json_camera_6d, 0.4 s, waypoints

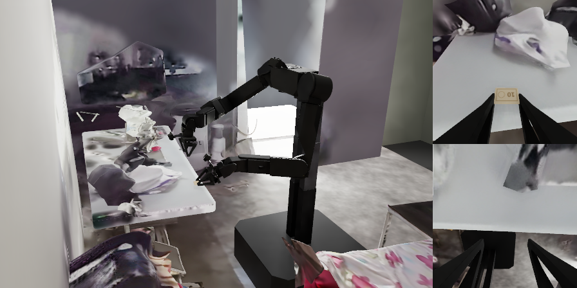R -156 43 1996, -9 94 31, -35 -33 88, 67. L -81 177 1777, -88 47 -2, -20 -33 93, 36. Camera 798, 0 -94 -34
{"right": {"position": [-0.156, 0.043, 1.996], "rotation": [-0.931, 0.028, -0.364, -0.352, -0.327, 0.877], "gripper": 0.067}, "left": {"position": [-0.081, 0.177, 1.777], "rotation": [-0.430, -0.819, -0.379, -0.195, -0.325, 0.925], "gripper": 0.036}}

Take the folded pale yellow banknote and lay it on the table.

{"right": {"position": [-0.171, 0.019, 2.108], "rotation": [-0.930, 0.104, -0.353, -0.368, -0.326, 0.871], "gripper": 0.060}, "left": {"position": [-0.081, 0.193, 1.745], "rotation": [-0.472, -0.797, -0.378, -0.175, -0.335, 0.926], "gripper": 0.025}}
